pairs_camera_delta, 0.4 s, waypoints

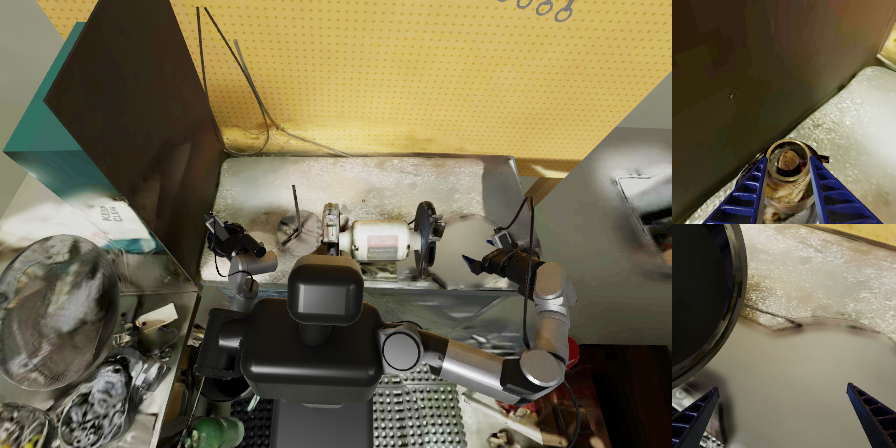R 457 81 1187, -41 -32 85, 86 -43 25, 103. L -408 14 1249, -62 -40 67, 72 -63 29, 35. Camera 1256, 2 -46 -89

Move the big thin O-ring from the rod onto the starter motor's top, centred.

L: position x=+0 y=+1 z=+2 rotation rx=-0.1 ry=+0.1 rz=-0.1 grip=+13
